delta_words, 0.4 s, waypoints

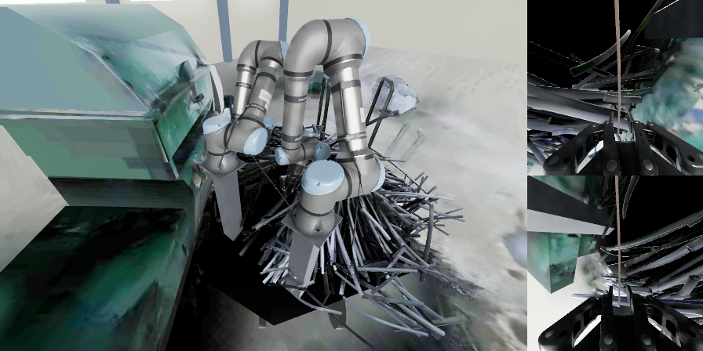R 112 769 762, -31 88 -35, 82 44 36, 30. L -57 768 1090, -25 90 35, -91 -11 -39, 30. Camera 846, 0 65 76, 100 0 0

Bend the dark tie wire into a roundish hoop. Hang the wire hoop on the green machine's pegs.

R left 9 down 24 near 10 tipaway 0 close 1 L left 7 down 27 away 12 tipaway 0 close 1
